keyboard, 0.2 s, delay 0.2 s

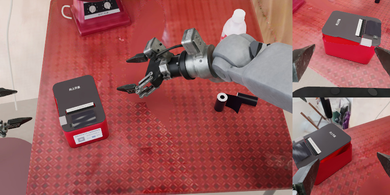R -58 755 542, -84 50 20, 24 0 97, 88. L -299 754 453, 72 50 48, 55 0 -83, 88. Camera 914, 0 85 53, 100 0 0

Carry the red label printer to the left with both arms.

R> f1 L> x1
